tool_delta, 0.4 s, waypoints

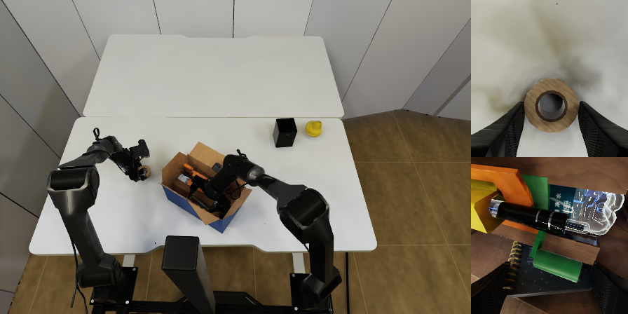R -90 888 392, -52 84 -16, 78 39 -49, 76. L -338 974 555, 23 96 13, 47 1 -88, 54. Camera 997, 2 84 54, 100 -3 0

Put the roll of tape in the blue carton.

R498499501500499500515 L499503504499500499494
